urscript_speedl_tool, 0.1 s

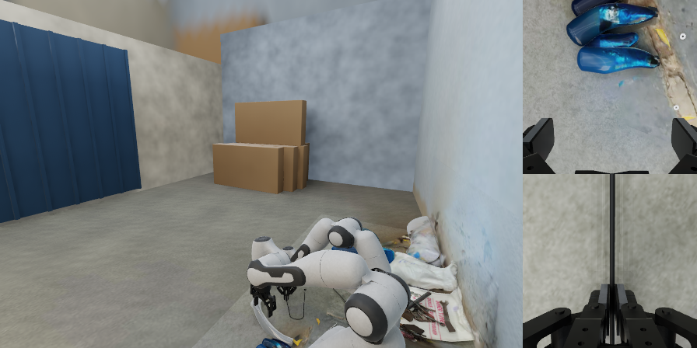R 155 1078 1368, -1 100 -3, 100 1 5, 5. L 6 801 940, 1 100 -1, 64 -1 -77, 85. Camera 1116, 0 21 98, 100 0 0

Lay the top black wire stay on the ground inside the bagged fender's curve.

speedl(in_tool([0.001, -0.006, 0.026, 0.00, 0.00, 0.00]), a=5) # right
rq_move(255) # right
speedl(in_tool([0.000, 0.000, 0.000, 0.00, 0.00, 0.00]), a=5) # left
rq_move(0) # left
